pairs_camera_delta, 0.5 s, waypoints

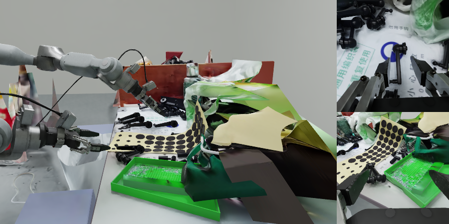R -190 87 902, 82 14 55, 50 30 -82, 100. L -29 10 1342, 68 64 36, 34 16 -93, 35. Camera 505, 0 -95 -32

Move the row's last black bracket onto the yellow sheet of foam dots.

L: position x=+12 y=+38 z=+17 rotation rx=+0.1 ry=-0.4 rz=-0.2 grip=-5
